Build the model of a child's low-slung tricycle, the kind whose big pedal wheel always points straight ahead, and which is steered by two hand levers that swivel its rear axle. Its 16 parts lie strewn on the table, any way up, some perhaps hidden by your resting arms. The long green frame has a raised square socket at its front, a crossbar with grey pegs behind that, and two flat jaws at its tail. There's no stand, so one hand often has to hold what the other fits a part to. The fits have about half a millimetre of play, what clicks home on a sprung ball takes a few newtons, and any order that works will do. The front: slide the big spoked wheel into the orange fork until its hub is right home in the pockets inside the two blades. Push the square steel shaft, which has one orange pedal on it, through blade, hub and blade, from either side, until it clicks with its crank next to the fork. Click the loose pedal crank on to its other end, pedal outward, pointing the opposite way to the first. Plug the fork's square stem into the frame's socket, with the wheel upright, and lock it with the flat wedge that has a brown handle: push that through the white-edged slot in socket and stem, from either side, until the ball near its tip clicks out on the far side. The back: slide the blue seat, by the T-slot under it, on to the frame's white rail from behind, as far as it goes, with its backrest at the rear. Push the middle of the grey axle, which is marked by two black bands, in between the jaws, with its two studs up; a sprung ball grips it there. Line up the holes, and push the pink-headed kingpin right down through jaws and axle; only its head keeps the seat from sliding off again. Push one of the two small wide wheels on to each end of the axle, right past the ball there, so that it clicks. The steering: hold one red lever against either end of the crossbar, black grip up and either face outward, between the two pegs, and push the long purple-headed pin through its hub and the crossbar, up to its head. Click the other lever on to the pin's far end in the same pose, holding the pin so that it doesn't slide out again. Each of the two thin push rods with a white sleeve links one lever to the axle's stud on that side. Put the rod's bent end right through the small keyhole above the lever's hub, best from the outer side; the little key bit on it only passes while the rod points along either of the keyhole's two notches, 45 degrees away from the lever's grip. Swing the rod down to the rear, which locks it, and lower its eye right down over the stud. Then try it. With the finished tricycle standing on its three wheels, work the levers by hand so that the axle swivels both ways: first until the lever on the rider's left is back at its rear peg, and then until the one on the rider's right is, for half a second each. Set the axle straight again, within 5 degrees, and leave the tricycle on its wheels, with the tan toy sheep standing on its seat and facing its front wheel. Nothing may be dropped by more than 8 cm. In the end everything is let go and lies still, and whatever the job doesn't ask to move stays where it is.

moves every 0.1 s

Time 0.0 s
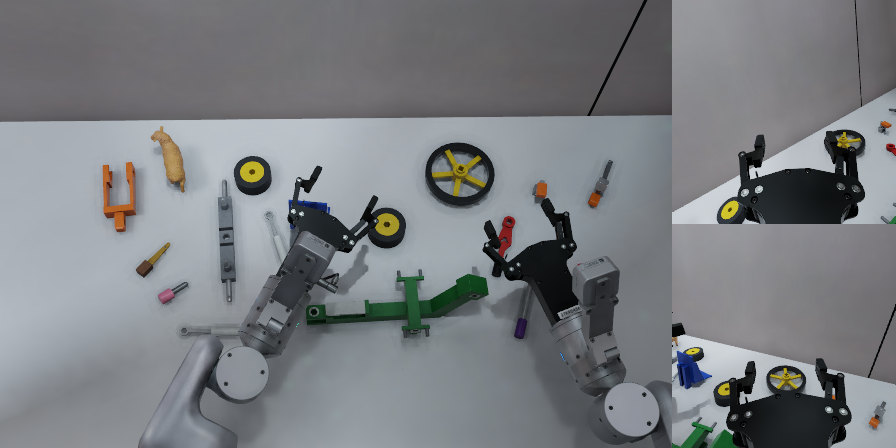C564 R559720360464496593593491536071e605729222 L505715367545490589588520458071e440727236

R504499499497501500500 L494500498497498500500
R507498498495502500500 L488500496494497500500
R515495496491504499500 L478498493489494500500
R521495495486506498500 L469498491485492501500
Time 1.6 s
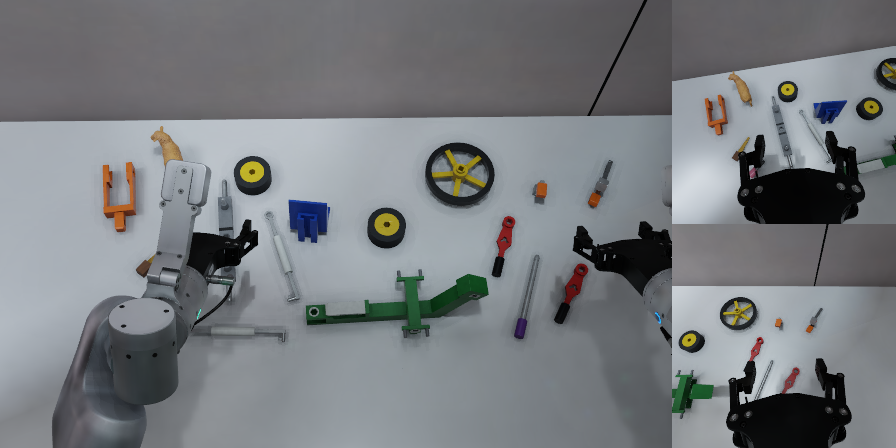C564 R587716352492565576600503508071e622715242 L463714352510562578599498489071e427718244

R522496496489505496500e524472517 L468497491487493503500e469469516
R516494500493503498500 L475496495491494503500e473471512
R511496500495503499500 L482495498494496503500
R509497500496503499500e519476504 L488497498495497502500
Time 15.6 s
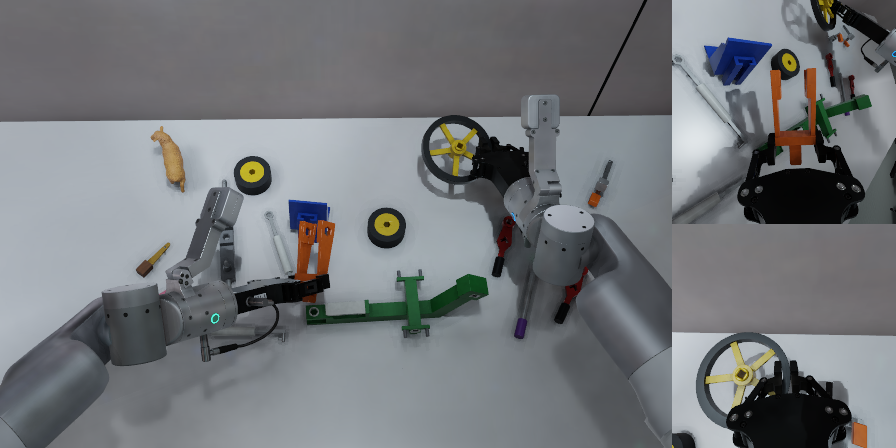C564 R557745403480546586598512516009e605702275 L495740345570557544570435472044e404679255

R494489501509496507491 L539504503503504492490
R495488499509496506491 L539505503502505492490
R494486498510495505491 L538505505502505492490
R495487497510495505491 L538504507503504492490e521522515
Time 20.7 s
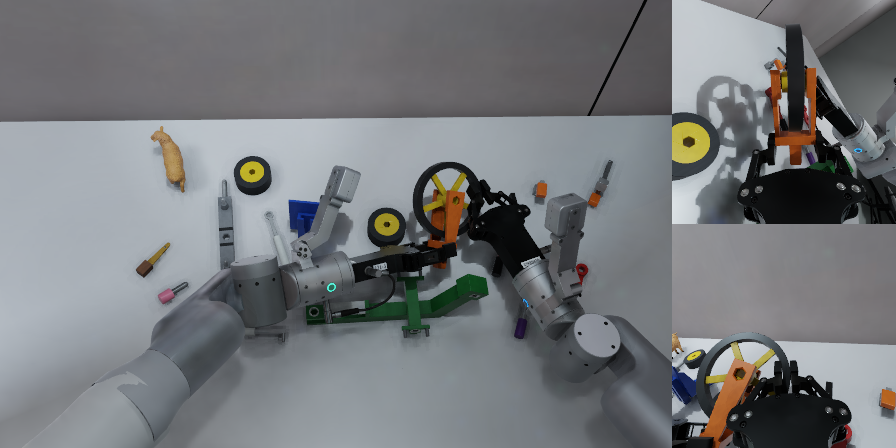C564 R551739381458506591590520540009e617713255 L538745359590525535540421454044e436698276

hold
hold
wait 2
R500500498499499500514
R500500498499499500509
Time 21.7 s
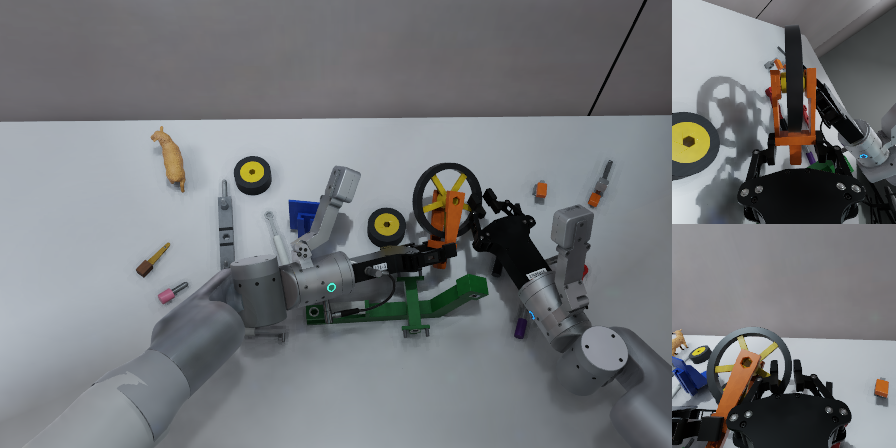C564 R553739375458506590589520540018e621712251 L538745359590525535540421454044e436698276

R513500479500498497511
R511501484500496494511
R510502494500493489507
R509503500500491485500
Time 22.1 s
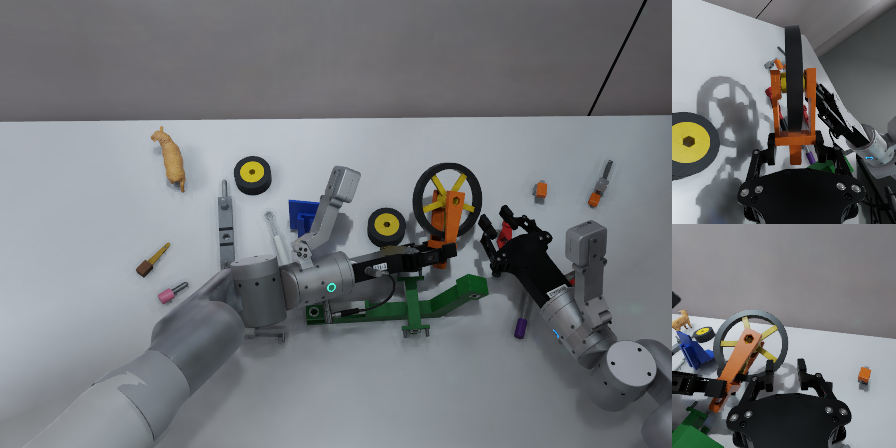C564 R557740370452512587587509548028e628707248 L538745359590525535540421454044e436698276

R511500505501491483500
R512501506501491483500
R512502506501491484500
R513502506501491484500
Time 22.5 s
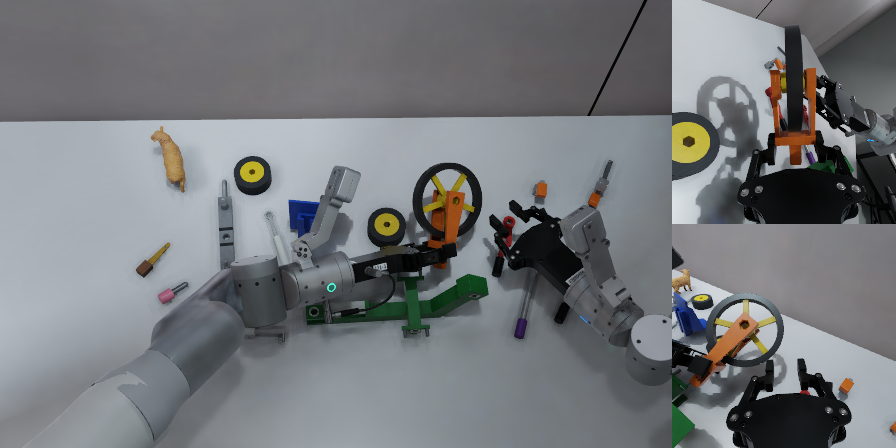C564 R560741371444523579579488560028e632701251 L538745359590525535540421454044e436698276

R513502506500491483500
R513502506500491483500
R512501506501491484500
R512502506501491484500
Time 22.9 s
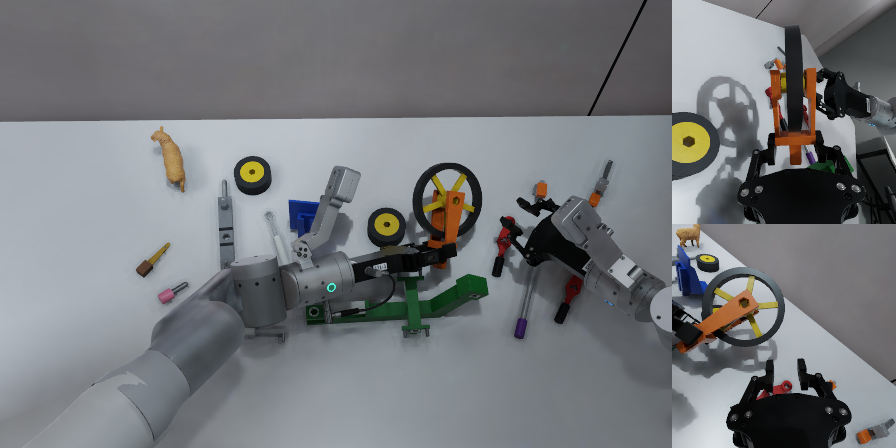C564 R564743372440537571564469570028e634695255 L538745359590525535540421454044e436698276

R513502506501491484500
R513501506501491484500
R513501506500491483500
R513501506500491483500
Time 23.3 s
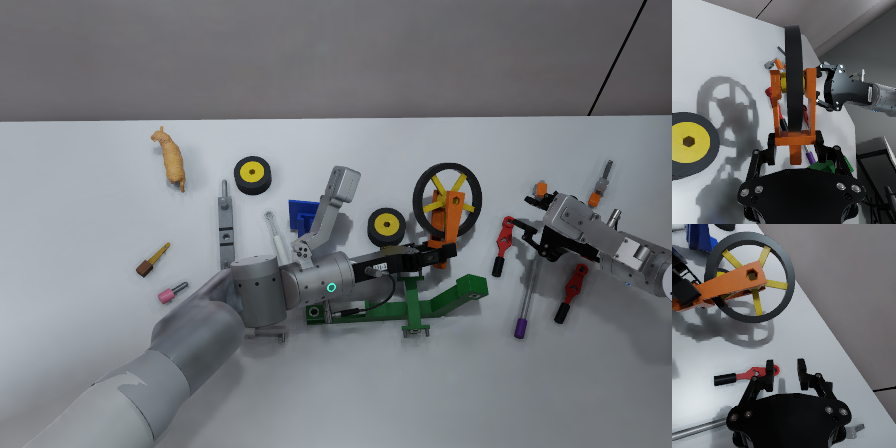C564 R569744373441552562543455578028e634690259 L538745359590525535540421454044e436698276

R512500507501491484500
R509501506501491485500e495494512
R506501506501490485500
R506500506501490485500
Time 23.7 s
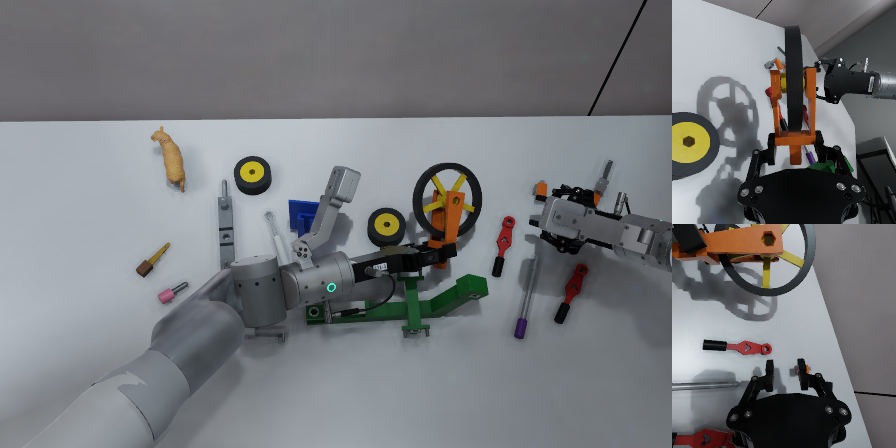C564 R574746375447565555520447582028e632686264 L538745359590525535540421454044e436698276

R507500506501491484500
R506501505500491484500
R506501505500490484500
R507500506501490485500
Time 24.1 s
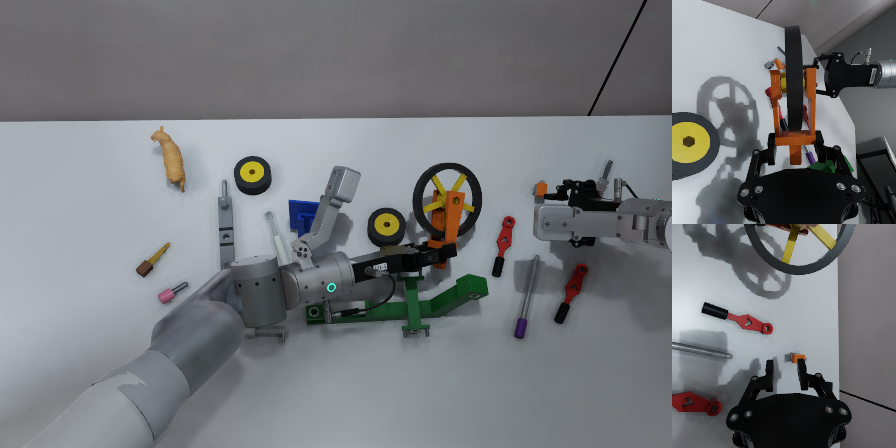C564 R579747376457576549495444583028e629682269 L538745359590525535540421454044e436698276

R507500506501490485500
R507501505500490484500
R506501505500490484500
R506501506501490484500
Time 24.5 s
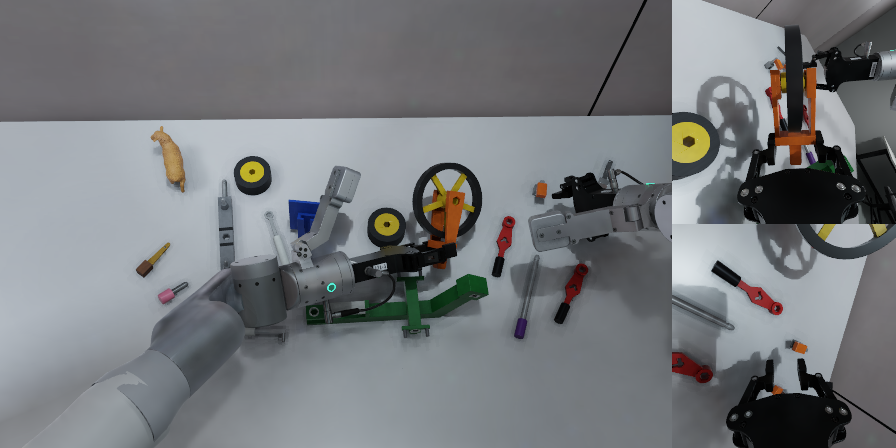C564 R583748377468584544472447580028e627678273 L538745359590525535540421454044e436698276

R507501506501490484500
R507501505500490484500
R507501505500490484500
R506501505501490484500
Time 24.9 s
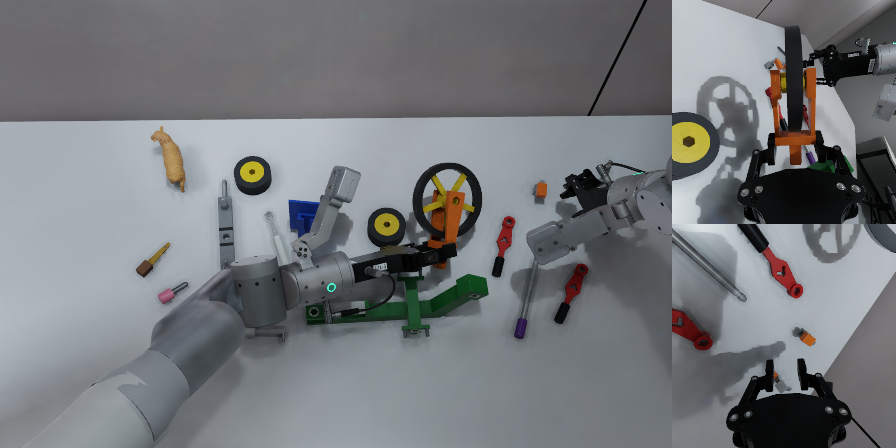C564 R587750379483590541449457574028e623675277 L538745359590525535540421454044e436698276

R507501505501490484500
R507501505500490484500
R507501505500491484500
R507501505501490484500
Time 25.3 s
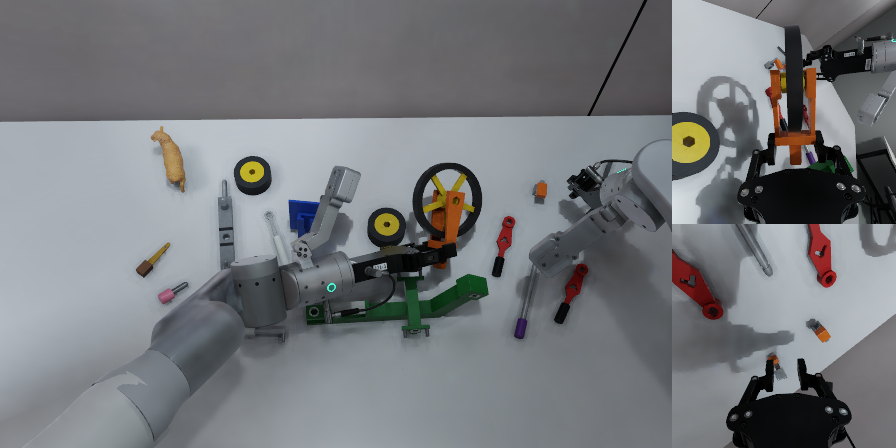C564 R592751381502591541428473564028e618673281 L538745359590525535540421454044e436698276

R507501505500490484500
R505501504500491486500
R502500504501494491500
R502500503501495492500
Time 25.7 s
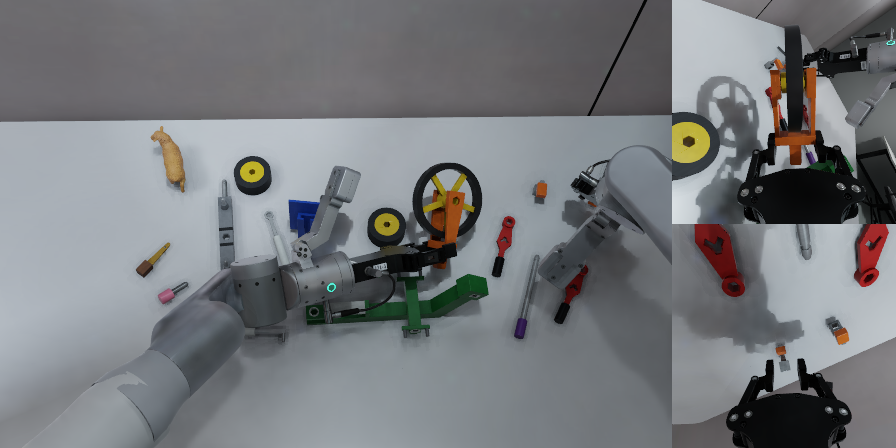C564 R597752382514590542418487556028e616671283 L538745359590525535540421454044e436698276

R501500504500494490500
R500500504500493490500
R502499504500494491500e494503503
R502499503500495493500
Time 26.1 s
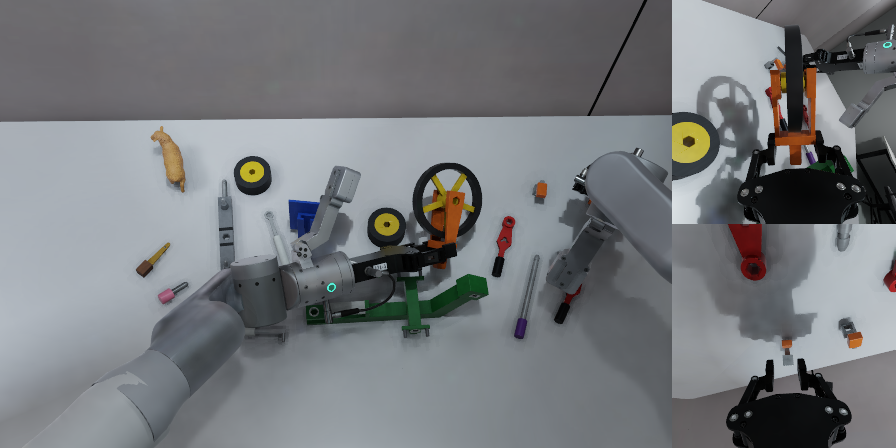C564 R599751383523587544412499548028e614671284 L538745359590525535540421454044e436698276

R497501501500498497500
R496501501
R496500501
R496500501
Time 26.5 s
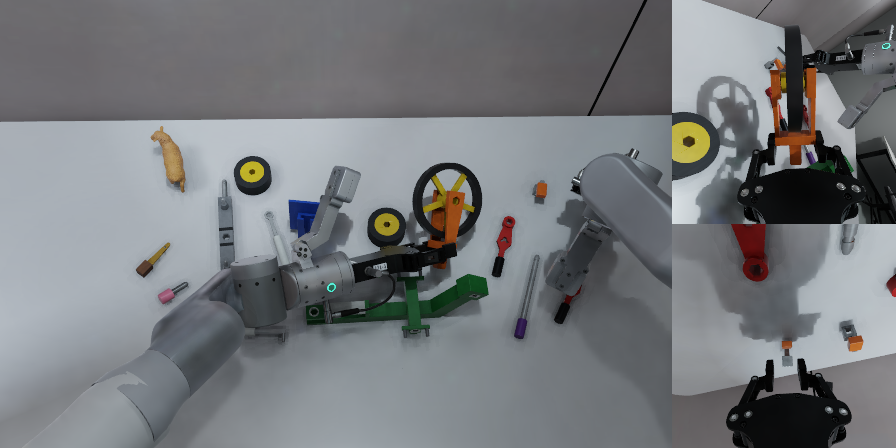C564 R598752383524587544412500547028e613672284 L538745359590525535540421454044e436698276

R497500501
R497500501
hold
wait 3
R502507504
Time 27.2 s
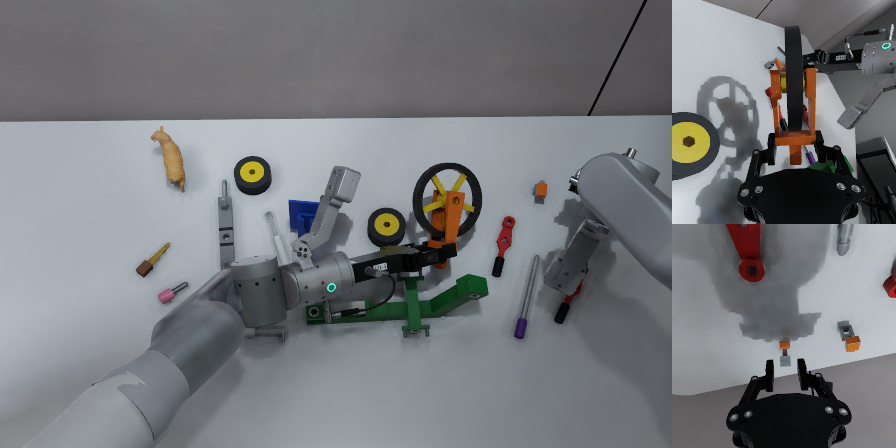C564 R598752384524587544412500547028e612672285 L538745359590525535540421454044e436698276

R504514508
R504520509
R505521509
R504515506
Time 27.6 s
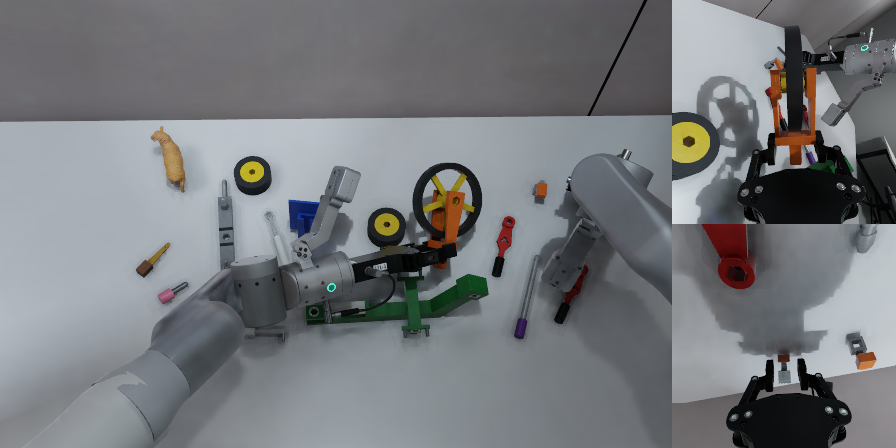C564 R600759387524587544412500547028e607675287 L538745359590525535540421454044e436698276

R504510504
R502505503501499500478
R501504501501499500478
R500502500500500500480
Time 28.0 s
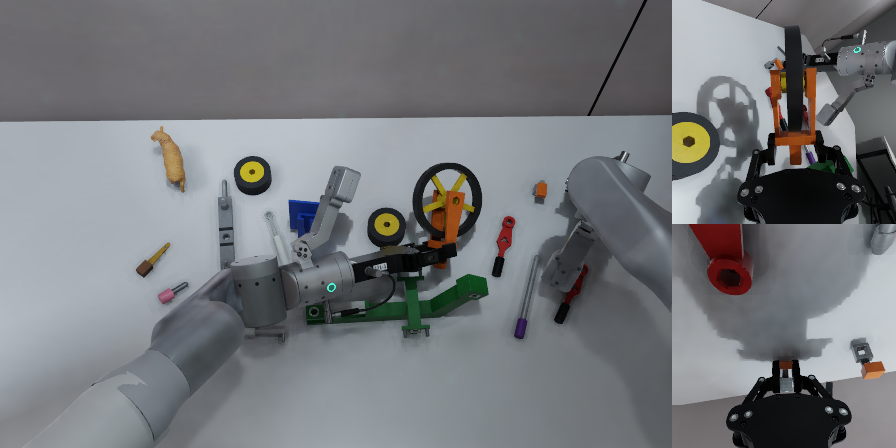C564 R600761389524586545411500546014e605677287 L538745359590525535540421454044e436698276

R502501500500500500487
R501501500500500501487
R500501499500500501487
hold
R500497499
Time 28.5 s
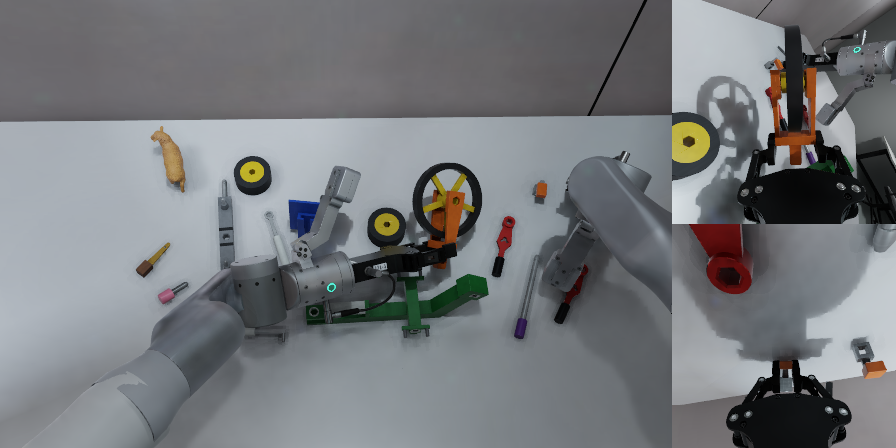C564 R600761389524586545411500546014e605677287 L538745359590525535540421454044e436698276

R501492499
R501484500
R502477502
R502479502
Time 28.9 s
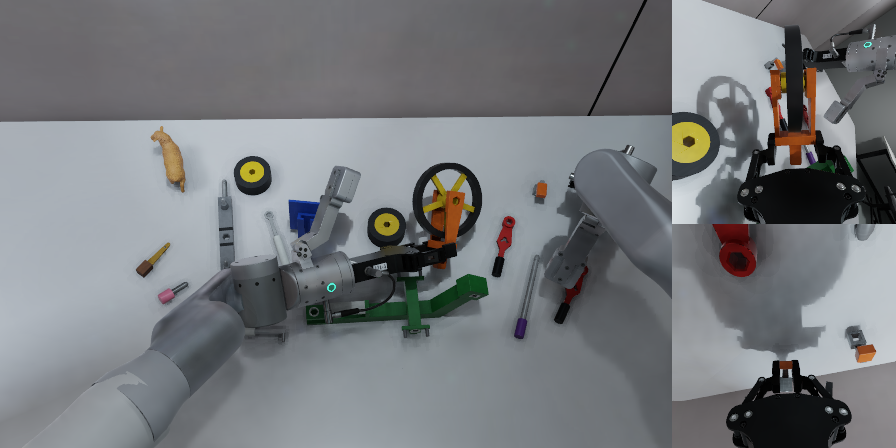C564 R600756388523587544411500546014e607674287 L538745359590525535540421454044e436698276

R502484502
R502491501
R502494501
R503497501
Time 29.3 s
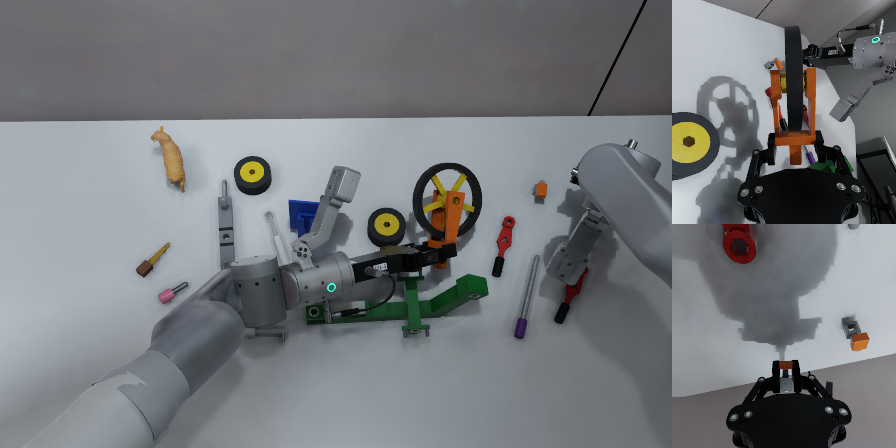C564 R599754388523587545411500546014e608673286 L538745359590525535540421454044e436698276

R503497501
R503497501
R503497501
R502497501
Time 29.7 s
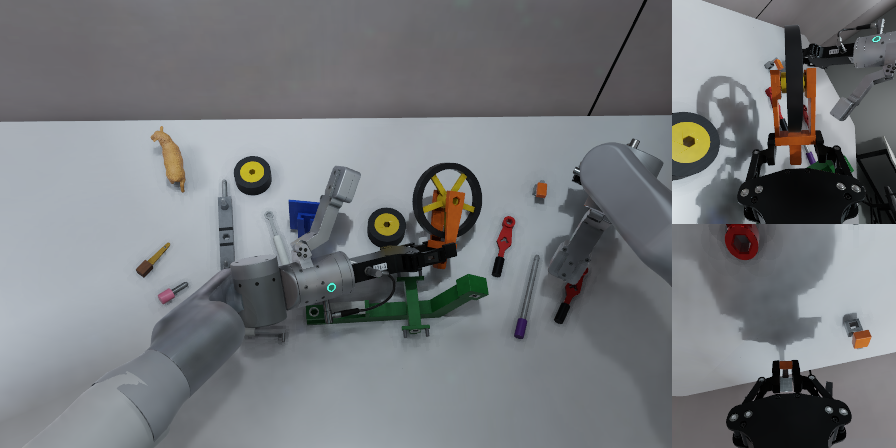C564 R600753388523586545411500546014e609673286 L538745359590525535540421454044e436698276

hold
hold
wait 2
R497498499499501503490 L503508506501499500490
R493496497498502506490 L506515511502498501490
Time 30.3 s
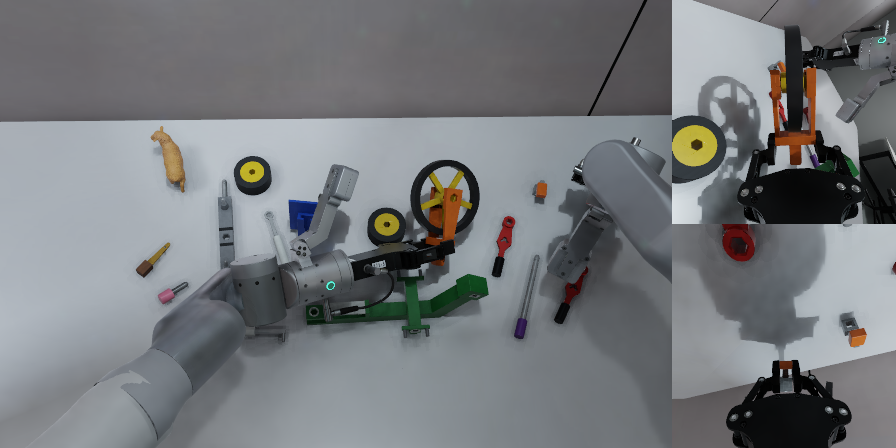C564 R599753388521588544412498547014e609672286 L538747361590525537541422453044e437698276

R489491495498504511490 L507511506
R486488492497506515490 L506503500
R484486492497506517490 L502500499
R482486492497506518490
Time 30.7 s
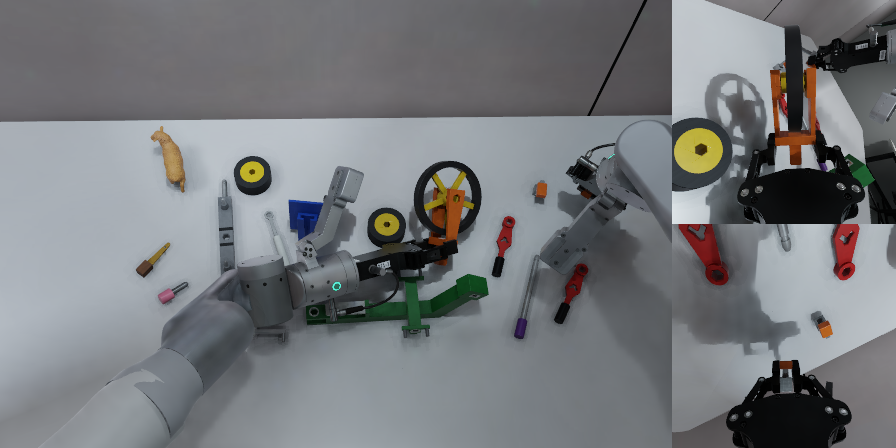C564 R594749385507592539417483554014e612671285 L539749362589525537542422453044e440699277

R483487492497506517490
R483487492497506517490
R482488491497506518490
R483488490497506517490
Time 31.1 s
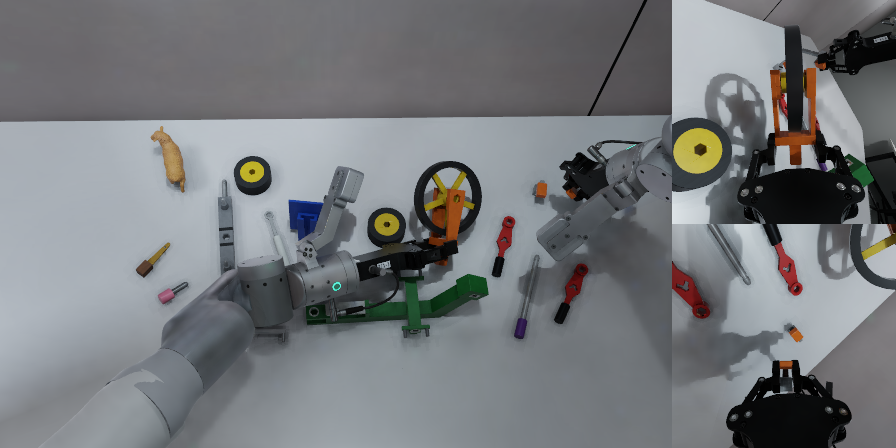C564 R585742381483592534431464563013e617671282 L539749362589525537542422453044e440699277

R483488490496506517490
R483488491496506518490
R484489491497507517490
R484489490497507517490
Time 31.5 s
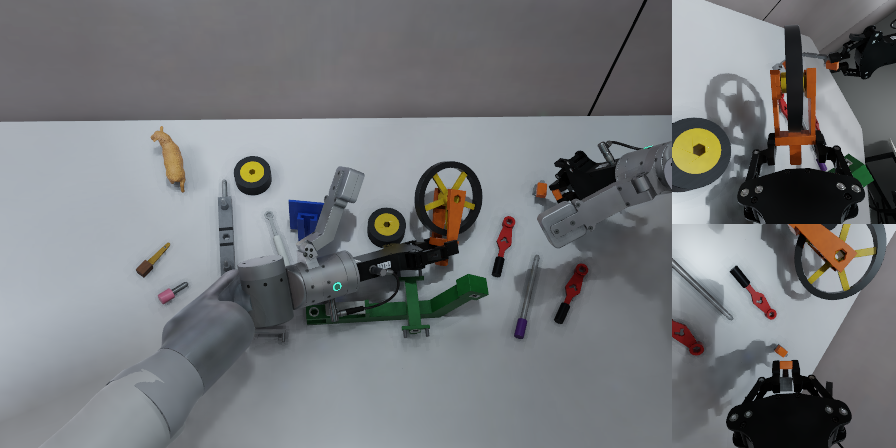C564 R578736377463587532449452571013e622673279 L539749362589525537541422453044e440699277

R482489490496506517490
R483489491496506517490
R483489491496506517490
R484489490497506518490
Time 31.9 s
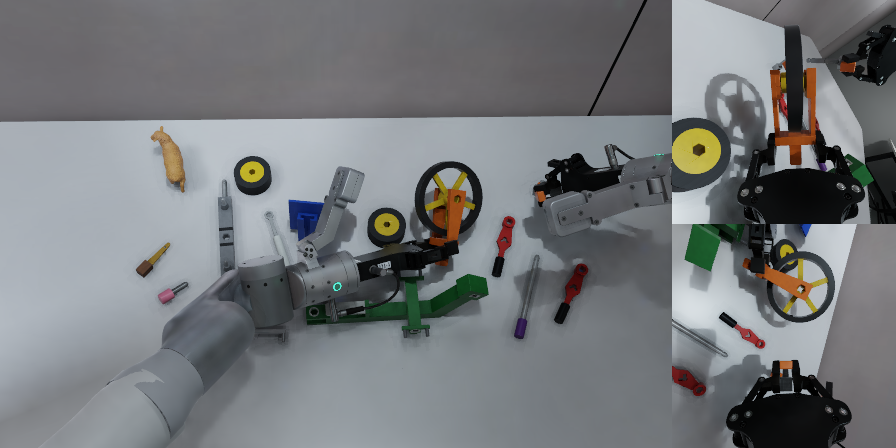C564 R570731373444577532469445578013e626676275 L539749362589525537541422453044e440699277

R483488491497506518490
R484489490496506517490
R482488491496506517490
R483489491497506517490
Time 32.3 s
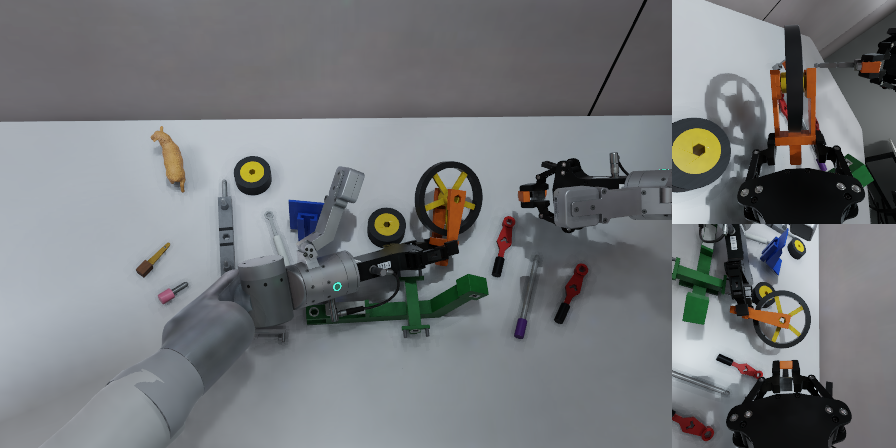C564 R563725369429562534491444582013e630679270 L539749362589525537541422453044e440699277

R483489490497506518490
R484490489496506518490
R484490490496506517490
R483489490496506517490
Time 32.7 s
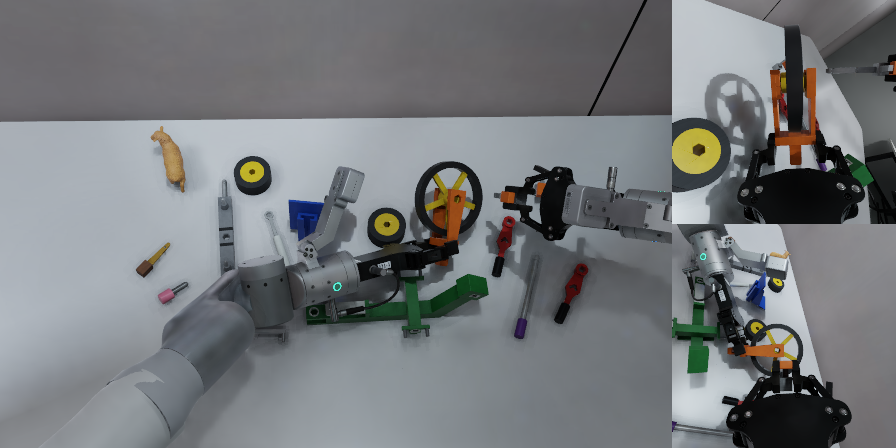C564 R556719366418543538513449585013e633684264 L539749362589525537541422453044e440699277

R490495494498503510490
R491497494498503508490
R489493495498505511490
R490496494497503510490
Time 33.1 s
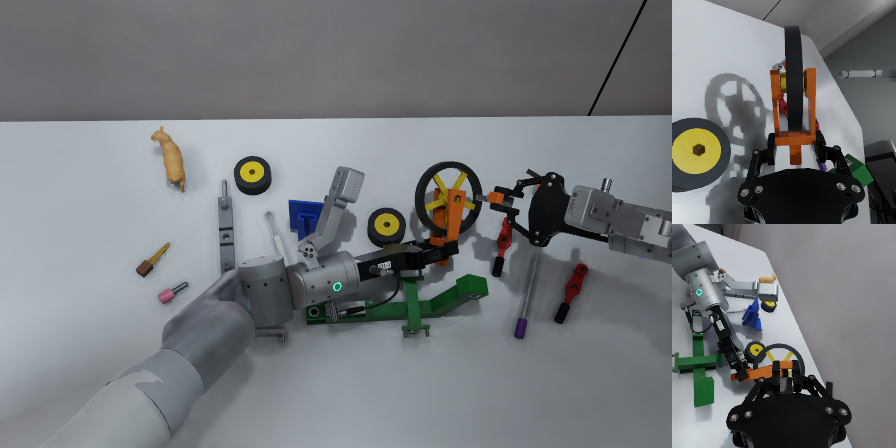C564 R552716363415532542525455586013e634686261 L539749362589525537541422453044e440699277

R492502498498502506490
R493504502499502504490
R491505501499501504490
R491504502499500503490
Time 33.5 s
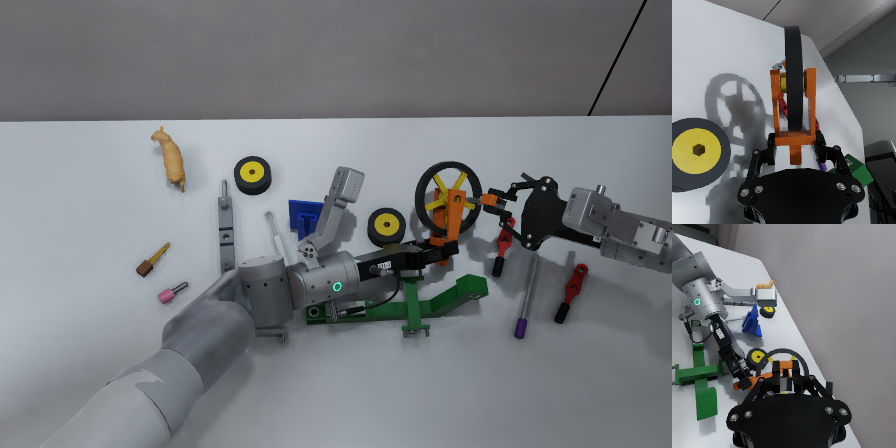C564 R550717364414528543529457586013e633688261 L539749362589525537541422453044e440699277

R493505503
R494505504
R494506503
R495504501
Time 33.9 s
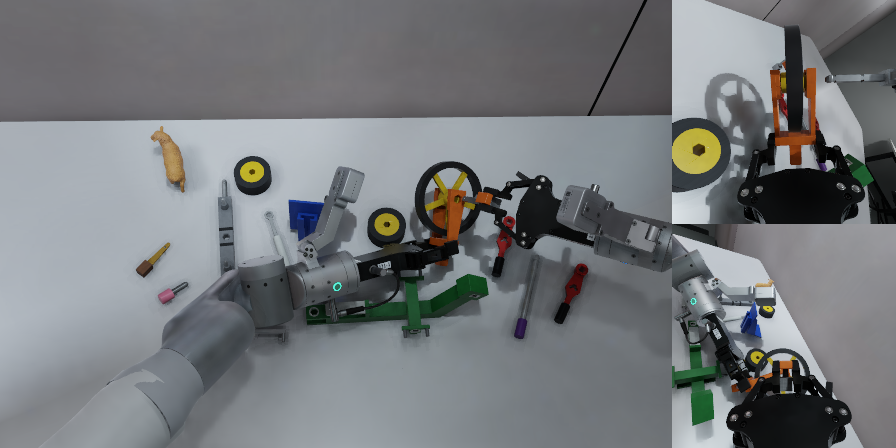C564 R549719365414528543530458586013e632689262 L539749362589525537541422453044e440699277

R496502500
R497501500
R497501500
R496501500
R496501500
R497501500
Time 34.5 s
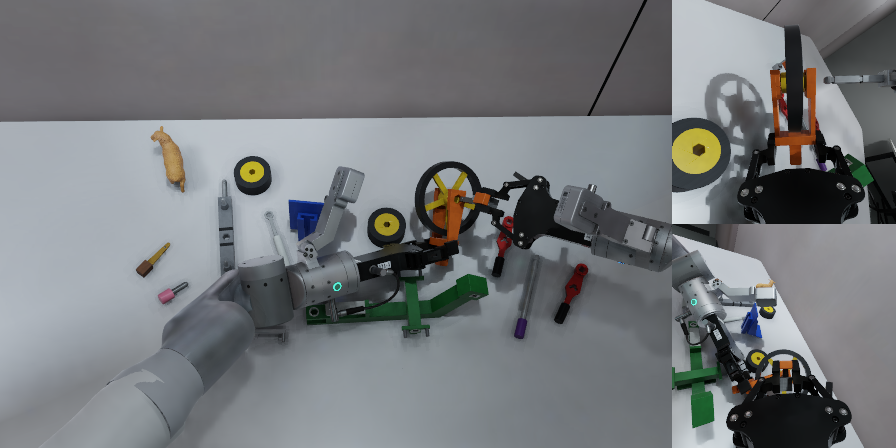C564 R548719365414527543530458586013e632689262 L539749362589525537541422453044e440699277

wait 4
R500501500
R501501500500499500490
R501502501500498500490
R500502502500498500490
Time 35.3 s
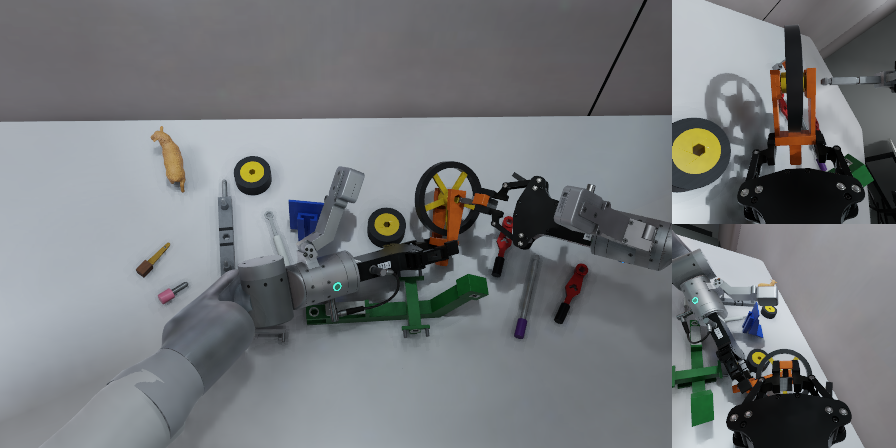C564 R548720365413527542528458586013e631690263 L539749362589525537541422453044e440699277

R499502502
R499502502
R499503501
R499503501
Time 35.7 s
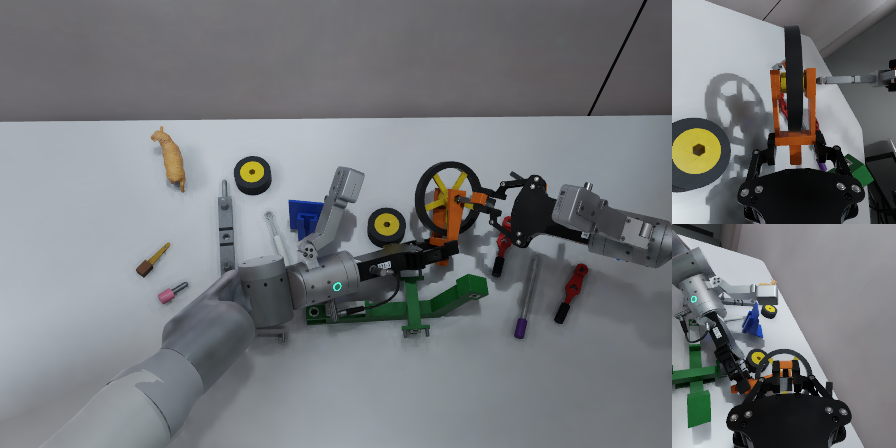C564 R548721366413527541528458586013e630690264 L539749362589525537541422453044e440699277

R499503502
R498503502
R498503502
R498502501
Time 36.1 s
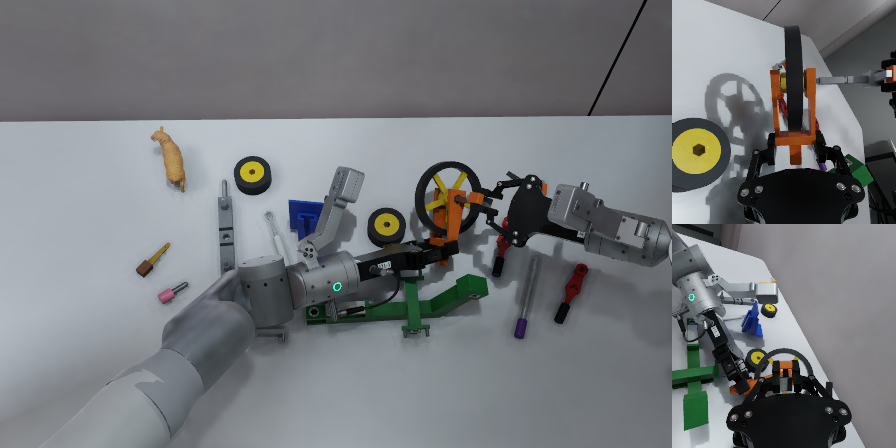C564 R547722367413527541528458587013e629691265 L539749362589525537541422453044e440699277

R499502501
R499503502
R499502502
R499501501
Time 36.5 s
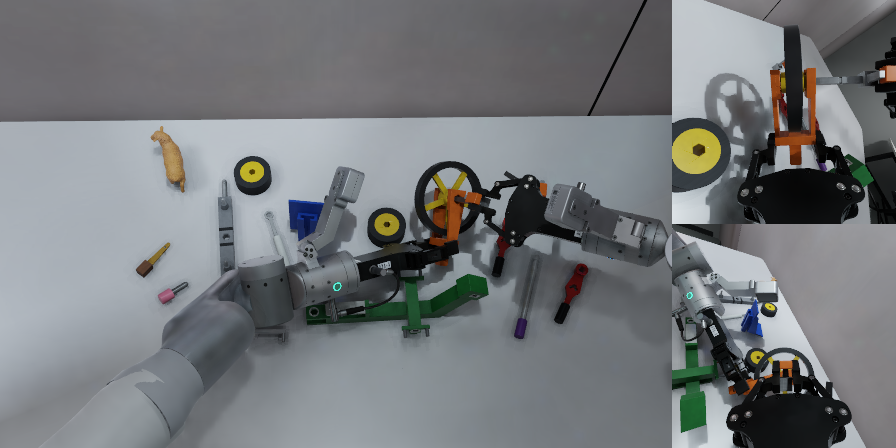C564 R546723367413527541528458587013e628691265 L539749362589525537541422453044e440699277

hold
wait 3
R498502501
R497505503
R495508505
